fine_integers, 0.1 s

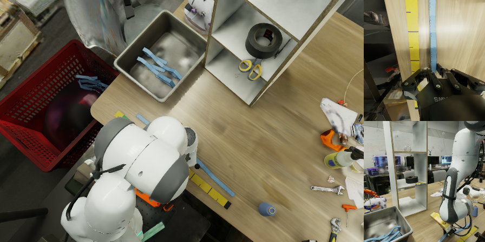R 382 0 51, 1 -1 -100, 100 1 1, 19. Camera 224 -94 1320, 19 15 -97, 64 -77 1
38169,25,5102,22059,22234,-20,1916

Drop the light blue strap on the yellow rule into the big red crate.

36908,2592,16078,21202,23191,-21,40
